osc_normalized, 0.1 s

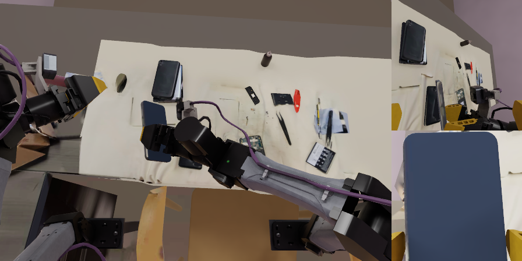R 244 99 147, 40 74 -55, 10 -63 -77, 81. L 301 229 279, 56 -69 -45, -6 -58 81, 92. Camera 45 4 823, 30 0 -95, 1 -100 0

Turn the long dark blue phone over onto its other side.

[-0.003, 0.046, -0.021, -0.096, -0.008, 0.017, -0.41, -0.004, 0.016, 0.019, 0.018, -0.006, -0.002, -1.00]
